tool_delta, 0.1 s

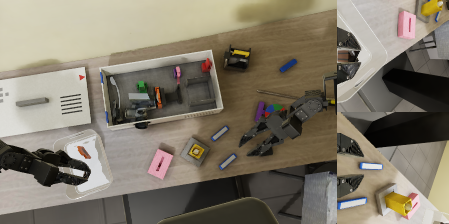R 245 941 45, -62 60 -51, -67 -6 74, 33. L -252 894 -39, 60 77 -23, -36 0 -93, 23. Camera 990, 0 99 17, 100 0 0

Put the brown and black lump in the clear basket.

R494494500500503508499 L500500500500500500477
